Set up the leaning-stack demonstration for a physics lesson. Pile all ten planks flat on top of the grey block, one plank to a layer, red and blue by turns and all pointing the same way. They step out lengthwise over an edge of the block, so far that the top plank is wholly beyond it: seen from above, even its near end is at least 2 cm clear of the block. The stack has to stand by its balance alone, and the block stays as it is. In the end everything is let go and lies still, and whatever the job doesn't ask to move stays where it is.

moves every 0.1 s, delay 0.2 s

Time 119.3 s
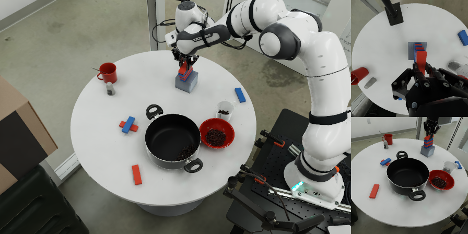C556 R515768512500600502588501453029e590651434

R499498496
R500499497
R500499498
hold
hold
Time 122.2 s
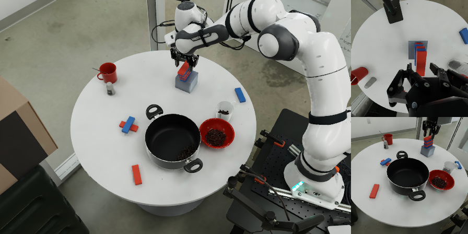C556 R514770511500600500588500453064e589653434

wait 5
R500487500500500500508
R500474500500500500508
R489462489500499500516
R479453478500498500510
R470464466499498500508
R467479458
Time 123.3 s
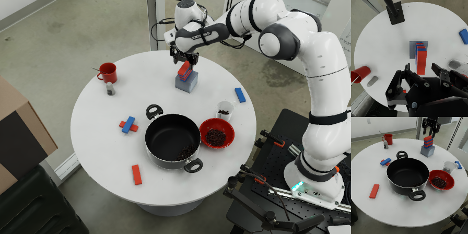C556 R512765512499600501588502453078e589651433

R468494456498499499500
R479502465
R479504469
R477504471499501499500
R471505469
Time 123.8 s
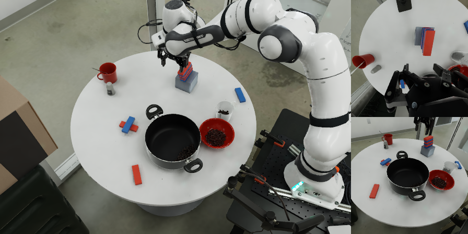C556 R499760499497600501590503457082e586648428

R475504474500500500500
R472506474
R470508474
R467509473501500501500
R471508479
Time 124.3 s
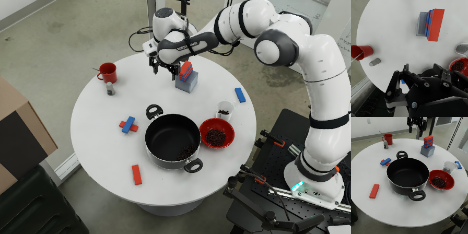C556 R491761489498600500591502459082e582648425

R469508479
R467508479501500500500
R463508477
R468507483502500500500
R466507481502500500500
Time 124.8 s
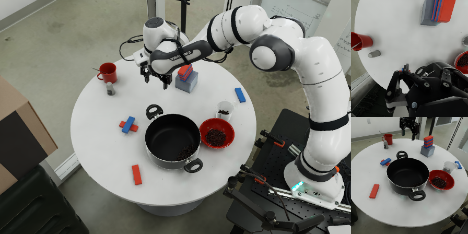C556 R481764477497600500592503461082e577650422

R465508481502500500500
R461508478502500500500
R467507483
R466509482501500500500
R466509481501500500500
